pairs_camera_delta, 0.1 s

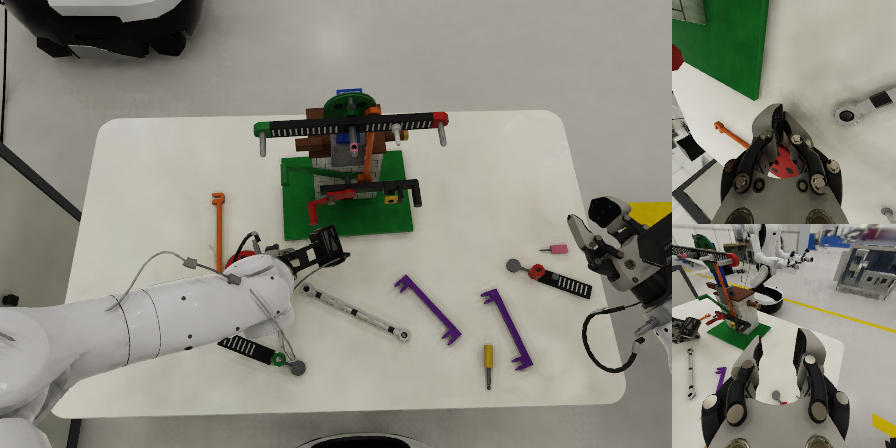R 352 -15 698, -54 -76 36, 84 -50 21, 41. L -97 72 930, 5 -11 99, 32 94 9, 0. Camera 897, 0 -39 -92

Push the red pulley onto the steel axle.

R: rotation rx=+0.0 ry=+0.0 rz=+0.0 grip=+1 | L: position x=+2 y=-4 z=-6 rotation rx=+0.2 ry=+0.0 rz=+0.2
